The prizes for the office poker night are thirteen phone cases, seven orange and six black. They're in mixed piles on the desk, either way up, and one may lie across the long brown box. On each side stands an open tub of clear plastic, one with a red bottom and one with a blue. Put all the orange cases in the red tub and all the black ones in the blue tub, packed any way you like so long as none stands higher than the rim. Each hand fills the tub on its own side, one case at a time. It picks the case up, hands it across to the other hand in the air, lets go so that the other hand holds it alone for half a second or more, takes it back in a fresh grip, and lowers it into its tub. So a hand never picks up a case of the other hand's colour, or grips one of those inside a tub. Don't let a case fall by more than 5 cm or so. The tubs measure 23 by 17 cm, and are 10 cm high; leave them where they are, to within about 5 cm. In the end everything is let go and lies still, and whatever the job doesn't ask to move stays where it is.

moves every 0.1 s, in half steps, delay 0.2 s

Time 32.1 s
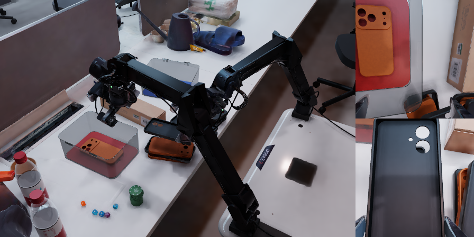C540 R503693466443581513536510593081 L452678468490593534547474584087

R496466545460508520490 L558478536522504484500
R499470542460506520490 L556480535520504483500
R504474538460504517490 L556480535520504483500
R502476531465504516490 L558478536522504481500
R500476527469504514490 L558480533522504481500
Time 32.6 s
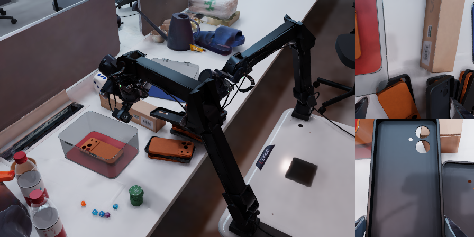C540 R505688480433575497540540582081 L466673475504588548544455578087

R500480520473502512490 L553480532520504483500
R500482520474502511490 L549480532519504484500
R500484517477500510490 L541484528517504488460
R499484514479500512490 L536486525516502489460
R498486509483498510490 L533488522514502491472
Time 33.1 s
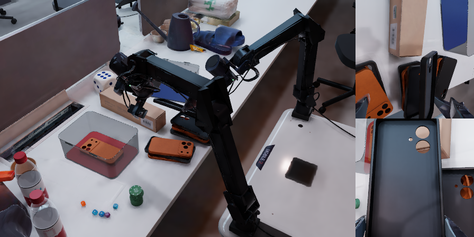C540 R507684488427567487540557571081 L478669481515579559539440570063

R496488505485498506490 L530488520513502490491
R496490499489498504490 L520490517510502493500
R497492500491498506490 L515492514506502495500
R500492503489498504490 L513494512506502495500
R497492500492496504490 L511496508505504496500
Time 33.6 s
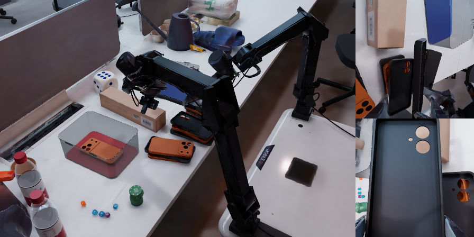C540 R507683490424563484539564566081 L483667483519575564536434566046

R497492500491496506490 L510494510507502498500
R499492502491498506490 L514494511508502496500
R498492499492498504490 L512494511505502496500
R495494494495496504490 L512494511505504496500
R496496492496496502490 L514494511506504495500
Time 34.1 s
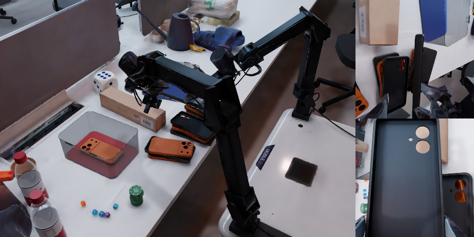C540 R507681493423561482539568562081 L485666484522572566534431564046

R496498492 L512496511505502496500
R496498492 L507498508
R498498493 L502498507
R498498493 L501498506
R496498492 L501498506
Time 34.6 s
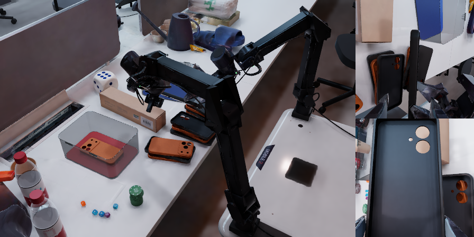C540 R507681492422560482539568562081 L487665485523571567533430563046

R496498492 L501498506
R498498493 L501500506
R498498493 L501498506
R496498492 L501498506
R496498492 L501498506
R498498493 L501500506
R498498493 L501498506
R496498492 L502500504
R496498492 L502500504
R498500496 L502512517504502498488
R498500499500500500490 L506526529506504499488
L506532535504504498494
L505534534
R498498493 L504530531503502500500
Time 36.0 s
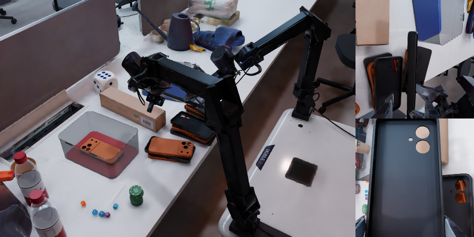C540 R507682493422561483540568562081 L488668489524570568534429561034

R498496493 L506528529
R498498496 L503520520
R498498496 L501518516
R498498496 L499518514
R498498496 L502522514
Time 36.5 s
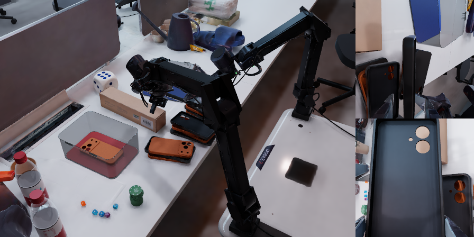C540 R507682493423561483540568562081 L489672494525568569535428560034

R498496496 L502520514
R498498496 L500516510
R498498496 L500516510
R498498496 L500518513
R498498496 L500516510
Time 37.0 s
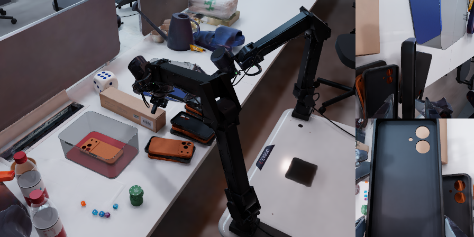C540 R507682493423561483540568562081 L490675496525569569535428560034

R498498496 L501512506500502500465
R497498498 L498508503500500500465
R497498498 L498508503500500500480
L499506504501502498488
L499506504501502498488
